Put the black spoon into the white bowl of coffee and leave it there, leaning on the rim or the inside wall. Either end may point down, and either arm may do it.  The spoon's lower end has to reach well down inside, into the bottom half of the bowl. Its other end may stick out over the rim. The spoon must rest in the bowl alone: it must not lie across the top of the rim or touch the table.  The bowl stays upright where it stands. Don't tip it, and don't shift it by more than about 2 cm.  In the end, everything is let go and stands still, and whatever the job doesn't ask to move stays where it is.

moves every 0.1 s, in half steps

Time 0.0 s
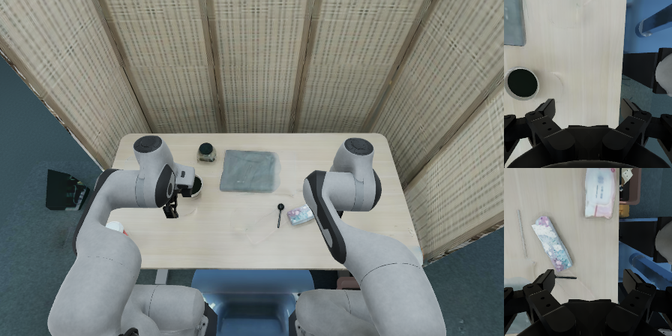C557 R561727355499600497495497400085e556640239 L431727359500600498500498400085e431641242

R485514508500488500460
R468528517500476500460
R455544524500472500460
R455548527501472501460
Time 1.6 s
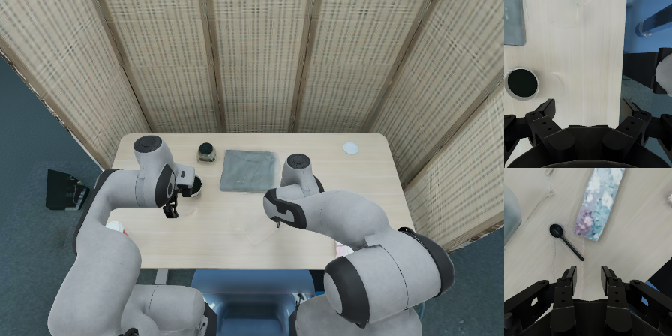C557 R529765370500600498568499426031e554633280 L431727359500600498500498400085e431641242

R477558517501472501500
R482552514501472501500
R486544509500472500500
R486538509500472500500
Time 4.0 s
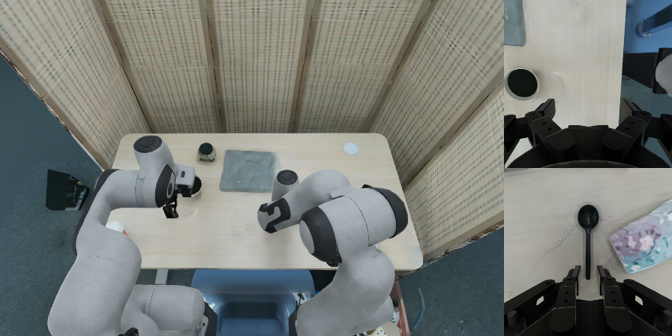C557 R524792374500600499599500485021e547640307 L431727359500600498500498400085e431641242

R499518501
R499518501
R500512503
R501510501
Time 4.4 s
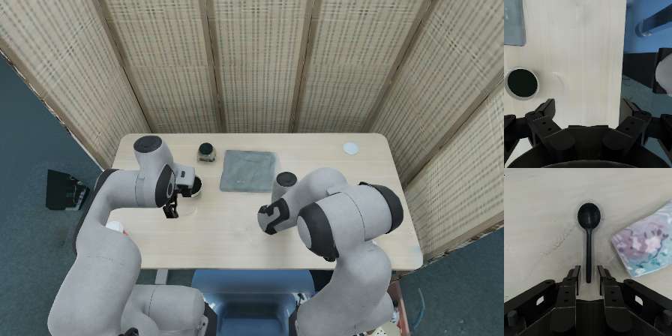C557 R523795374500600499599500485021e546642310 L431727359500600498500498400085e431641242

R501514501500502500500
R500512503
R499516501
R499516501
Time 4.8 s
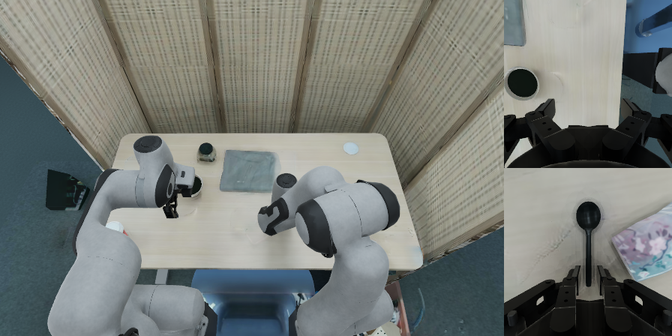C557 R523797374500600499599500484021e545643312 L431727359500600498500498400085e431641242

R501512501
R500508503
R500504503
R499504501
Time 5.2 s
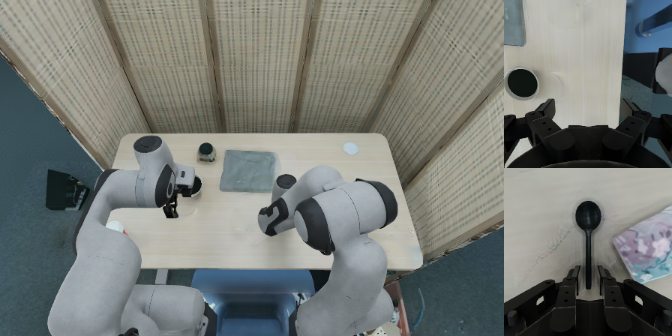C557 R524798374500600499599500484021e545644313 L431727359500600498500498400085e431641242

hold
hold
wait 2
R500504500501500499479
R501502501501500499479
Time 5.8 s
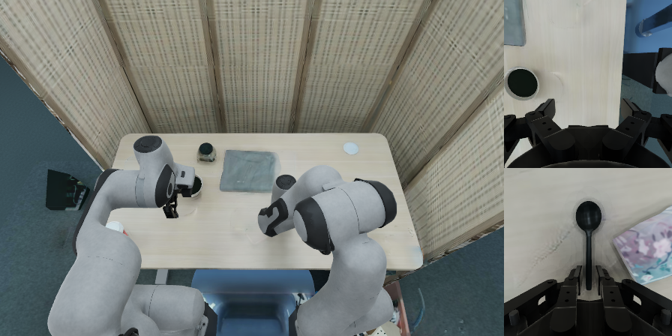C557 R523799374500600499599500484014e545644313 L431727359500600498500498400085e431641242

R500502500500500500482
R503500500500500500491
R501500499500500500491
R500500497500500500491
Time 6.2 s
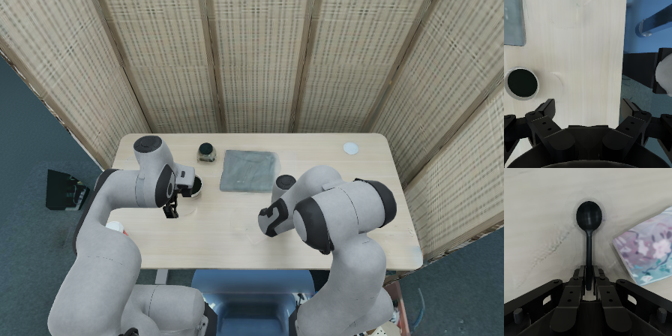C557 R524799374500600500599500484009e545643313 L431727359500600498500498400085e431641242

R499476499
R497452500
R487416502495504503491
R482402502492508506491
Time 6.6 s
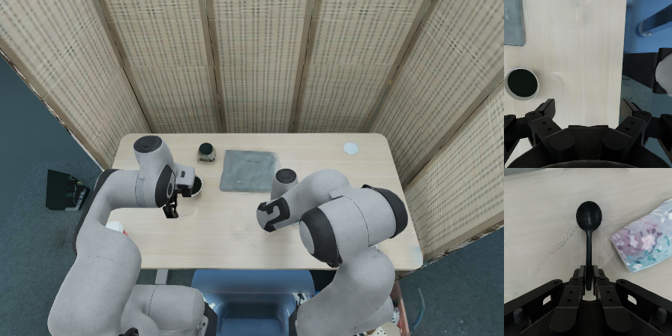C557 R522788374499600498598501481009e547639305 L431727359500600498500498400085e431641242

R468408509488510508491
R461422511489510506491
R451444513489510506491
R450452514491510508491
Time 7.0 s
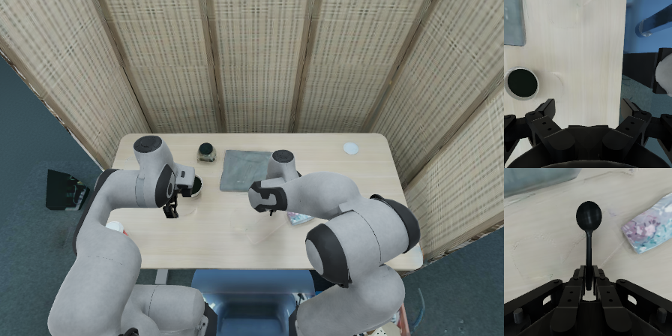C557 R513773377494599490596504474009e548636297 L431727359500600498500498400085e431641242

R444460514489510506491
R441462517489512506491
R436470521489510506491
R436476521489510506491
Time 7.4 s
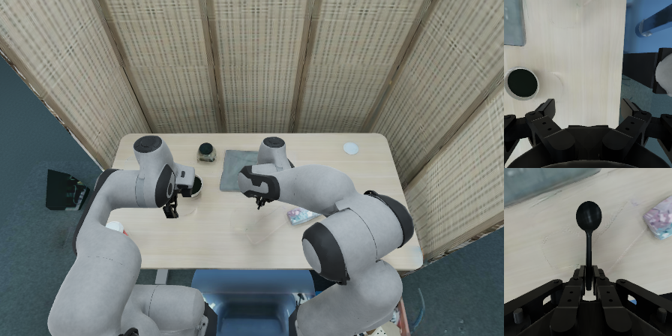C557 R501765380488598483594506466009e546637299 L431727359500600498500498400085e431641242

R436478521489510506491
R436478521489510506491
R433480521489512506491
R433484521489512506491
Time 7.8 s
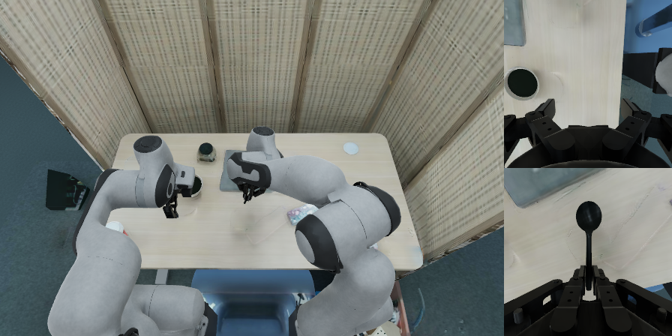C557 R488761384482596477591507458009e544640305 L431727359500600498500498400085e431641242

R432488522489510506491
R433488521489510506491
R433488524491510508491
R432488522491510508491
